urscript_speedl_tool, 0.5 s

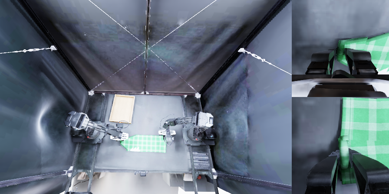R 218 1220 149, -1 81 -59, -100 -1 1, 12. L -196 1210 157, -1 100 -2, 100 1 1, 14. Camera 1245, 2 90 44, 100 -3 0

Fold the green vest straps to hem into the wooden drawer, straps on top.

speedl(in_tool([0.033, 0.020, -0.045, 0.00, 0.00, 0.00]), a=5) # right
rq_move(255) # right
speedl(in_tool([-0.004, 0.048, -0.122, 0.00, 0.00, 0.00]), a=5) # left
rq_move(255) # left
